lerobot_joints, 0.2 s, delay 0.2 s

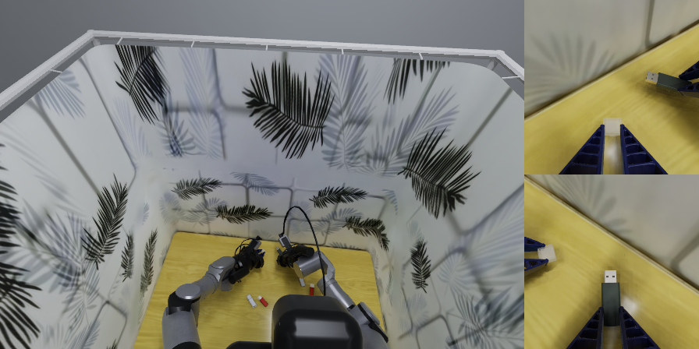R joints -50 -13 29 -55 -33 44 -95, 565 -24 30, 56 37 -74, 56 -83 1, 17. L joints -58 34 -78 -51 4 -3 22, 575 72 27, 66 -53 -54, -62 -78 1, 17. Camera -49 74 1251, 68 1 -73, 3 -100 2
{"right_j1.pos": -50.3, "right_j2.pos": -12.8, "right_j3.pos": 29.5, "right_j4.pos": -54.6, "right_j5.pos": -33.3, "right_j6.pos": 44.1, "right_j7.pos": -94.7, "right_grip.pos": 16, "left_j1.pos": -58.0, "left_j2.pos": 34.0, "left_j3.pos": -77.9, "left_j4.pos": -50.7, "left_j5.pos": 4.2, "left_j6.pos": -3.4, "left_j7.pos": 21.5, "left_grip.pos": 16}

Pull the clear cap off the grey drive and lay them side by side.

{"right_j1.pos": -52.5, "right_j2.pos": -11.1, "right_j3.pos": 29.5, "right_j4.pos": -48.2, "right_j5.pos": -34.3, "right_j6.pos": 40.8, "right_j7.pos": -96.4, "right_grip.pos": 0, "left_j1.pos": -57.9, "left_j2.pos": 30.6, "left_j3.pos": -77.0, "left_j4.pos": -46.2, "left_j5.pos": 4.1, "left_j6.pos": -3.0, "left_j7.pos": 21.9, "left_grip.pos": 0}
